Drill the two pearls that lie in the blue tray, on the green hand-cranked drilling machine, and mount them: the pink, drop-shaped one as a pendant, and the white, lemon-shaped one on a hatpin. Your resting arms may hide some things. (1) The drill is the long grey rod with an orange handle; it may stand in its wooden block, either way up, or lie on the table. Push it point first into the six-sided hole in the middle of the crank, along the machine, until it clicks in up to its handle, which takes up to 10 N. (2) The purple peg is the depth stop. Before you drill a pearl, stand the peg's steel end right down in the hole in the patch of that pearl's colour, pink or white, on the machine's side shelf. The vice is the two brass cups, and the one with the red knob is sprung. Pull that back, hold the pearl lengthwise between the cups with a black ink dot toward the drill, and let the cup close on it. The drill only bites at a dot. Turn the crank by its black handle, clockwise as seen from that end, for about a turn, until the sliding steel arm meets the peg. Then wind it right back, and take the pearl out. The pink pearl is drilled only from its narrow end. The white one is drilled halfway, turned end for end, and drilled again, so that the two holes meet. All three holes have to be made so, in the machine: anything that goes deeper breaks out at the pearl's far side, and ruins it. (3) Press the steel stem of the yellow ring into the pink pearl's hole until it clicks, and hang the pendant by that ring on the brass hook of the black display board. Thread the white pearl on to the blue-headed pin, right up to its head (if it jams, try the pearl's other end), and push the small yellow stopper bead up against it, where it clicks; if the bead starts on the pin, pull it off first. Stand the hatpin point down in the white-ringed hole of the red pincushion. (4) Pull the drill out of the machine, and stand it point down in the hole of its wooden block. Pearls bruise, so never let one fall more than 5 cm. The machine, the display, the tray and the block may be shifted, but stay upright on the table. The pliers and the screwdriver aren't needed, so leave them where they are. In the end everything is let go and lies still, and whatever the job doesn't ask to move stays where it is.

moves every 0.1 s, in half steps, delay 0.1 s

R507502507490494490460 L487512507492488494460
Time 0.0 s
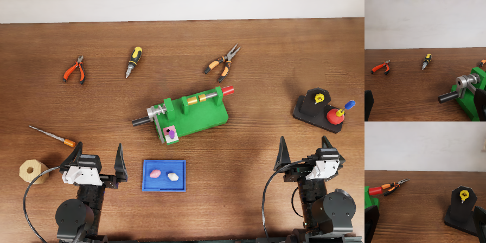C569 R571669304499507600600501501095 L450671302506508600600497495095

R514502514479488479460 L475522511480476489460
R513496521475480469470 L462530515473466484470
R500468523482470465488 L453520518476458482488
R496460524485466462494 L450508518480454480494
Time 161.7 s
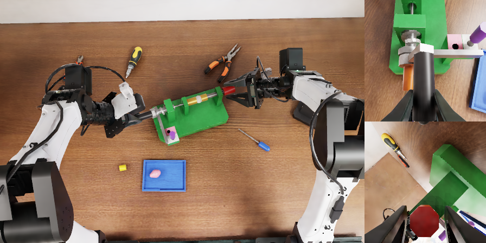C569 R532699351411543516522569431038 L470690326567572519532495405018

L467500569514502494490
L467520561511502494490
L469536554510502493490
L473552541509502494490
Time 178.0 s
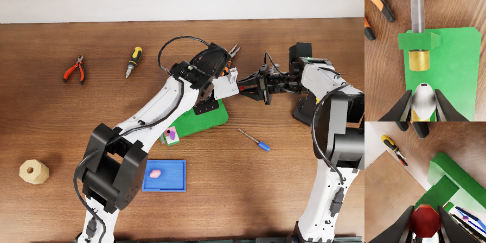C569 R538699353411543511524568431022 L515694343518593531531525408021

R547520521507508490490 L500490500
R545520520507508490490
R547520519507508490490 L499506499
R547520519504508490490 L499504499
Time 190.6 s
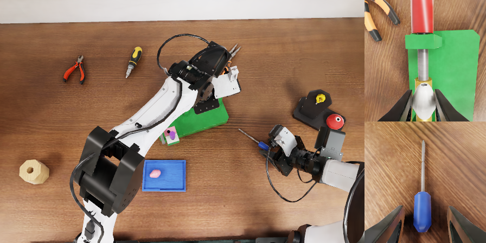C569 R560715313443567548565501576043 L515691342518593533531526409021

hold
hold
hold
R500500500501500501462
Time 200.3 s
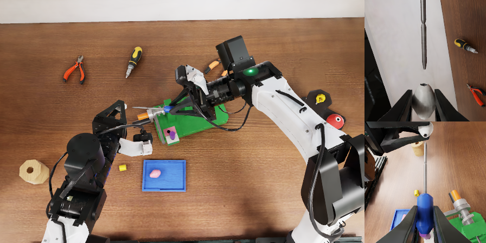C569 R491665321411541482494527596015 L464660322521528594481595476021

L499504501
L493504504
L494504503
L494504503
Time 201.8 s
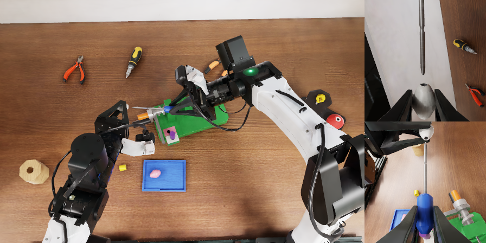C569 R491665321411541482493527596015 L465660322519529594482595475021

L506500500
hold
hold
hold
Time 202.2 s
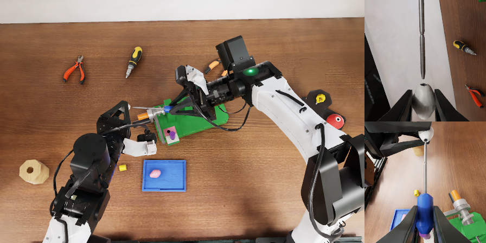C569 R491665321411541482493527596015 L466660322519529594481595475021

hold
L504500501
L507500501
L508500500
L506500500
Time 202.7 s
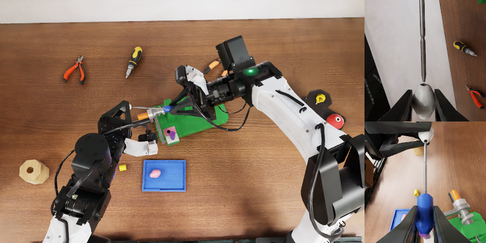C569 R491665321411541483494527596015 L466661322520529594481595475021

L506500500
L506500500
L508502500
L510502501
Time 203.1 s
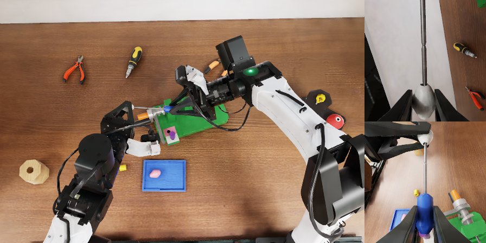C569 R491665321411541483494527596015 L468661322520529594481595475021

L510502501
L510502501
L506500500
hold
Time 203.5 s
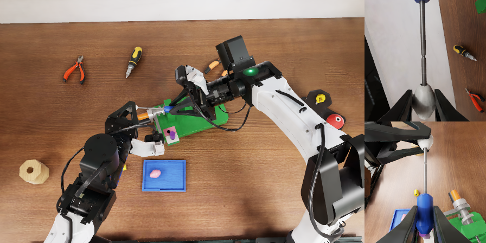C569 R491665321411541483494527596015 L470661322520529594481595475021

hold
hold
hold
hold
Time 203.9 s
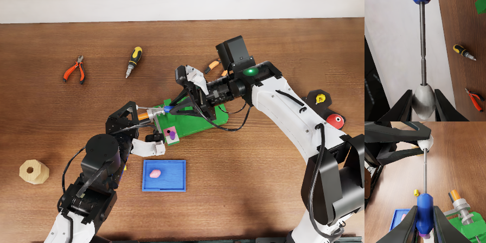C569 R491665321411541483494527596015 L470661322519529594481595475021

hold
L500498500500502500508
hold
hold
hold
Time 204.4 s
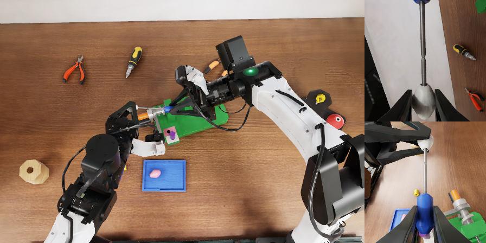C569 R491665321411541483494527596015 L470661322519529594481595475021

hold
L513500501
L525504500
L533506502
L531504503
L531504503
L531502503
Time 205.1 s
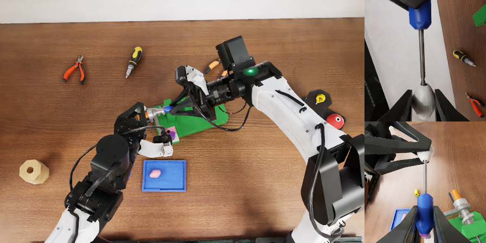C569 R492665321411542482494527596015 L475663322521529593480595475021

L531502503
L531502503
L530502504
L527500504
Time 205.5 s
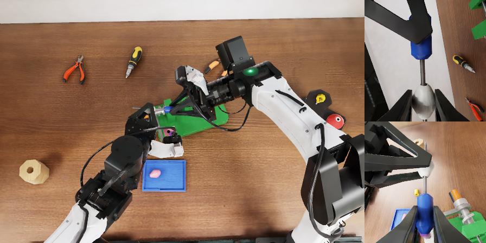C569 R491665321411542482494527596015 L481664322521529593480595475021

L521500504
L513498504
L511498503
L514498503
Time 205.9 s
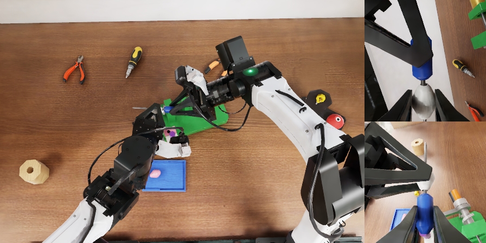C569 R491665321411542482494527596015 L484664322521529593480595475021

L517498503
L520498503
L514498503
L513496501
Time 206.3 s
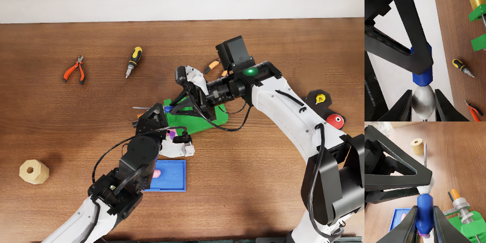C569 R492665321411542483494527596015 L485665323519529594480595474021

L513496501
L513496501
L513496501
L514496500
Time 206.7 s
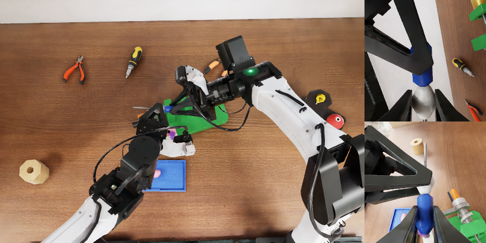C569 R492665321411542483494527596015 L485665323518529594480595474021

R497498497 L513496499
R497498497 L511496500
R497498497 L510496499501506496500
R497498497 L510496499500506497500
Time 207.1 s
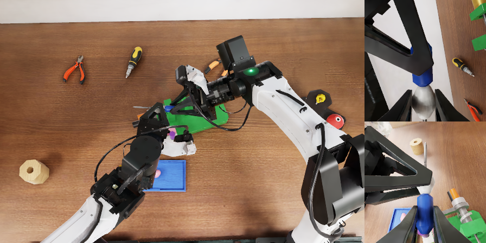C569 R492665322411542483494527596015 L486665323517529594481595474021

R496498496 L510496499500506497500
R496498496 L510498499500506497500
R496498496 L510498499500506497500
R497498497 L510498499500506497500
R497498497 L506496497500506497490
R497498497 L503496497
R497498497 L503496497500506497518
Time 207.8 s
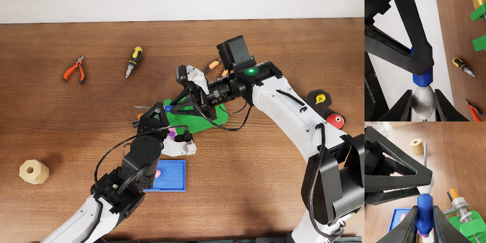C569 R492665322411542483494527596015 L486665323517529594481595475021

R497498497 L503496497500506497518
R497500497 L499496499501502499512
L483494503503492500500
R504502504 L476494504503488503500
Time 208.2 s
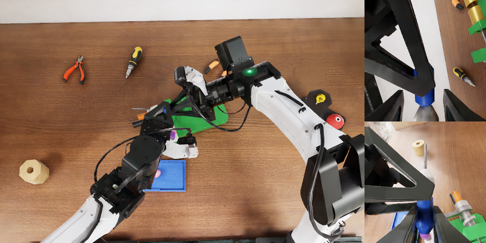C569 R491665321411541482493527596015 L489665322525529592481595475038

R504502504 L472496506503486503500
R504502504 L473496504503488503500
R504502504 L476500504501488504500
R504502504 L483502503500492503500
